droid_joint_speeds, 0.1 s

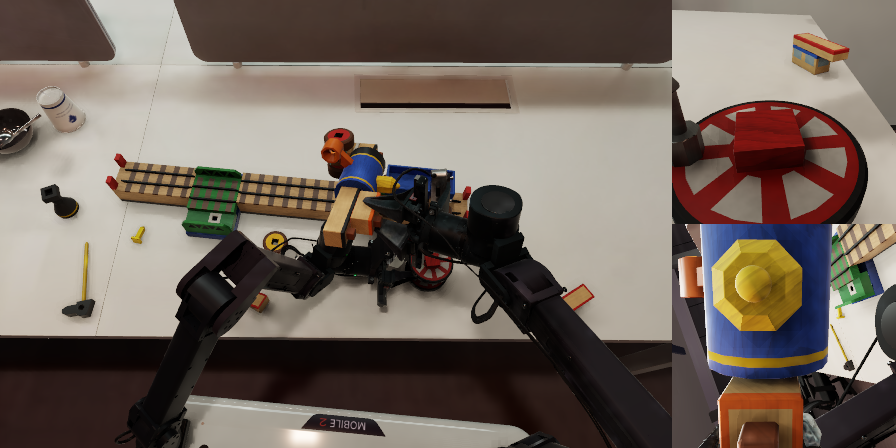R joints 27 78 60 0 -38 93, 330 -21 275, 38 89 -26, -35 -12 -93, 31. L joints -38 133 67 53 48 12, 338 -128 43, 4 -99 -15, -100 -5 2, 31. Camera 15 5 878, 43 4 -90, 8 -100 0

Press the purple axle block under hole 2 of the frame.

[-0.41, -0.15, -0.45, 0.20, -0.73, -0.61, 1.00, 0.02, -0.28, -0.07, -0.45, 0.14, 0.06, 1.00]
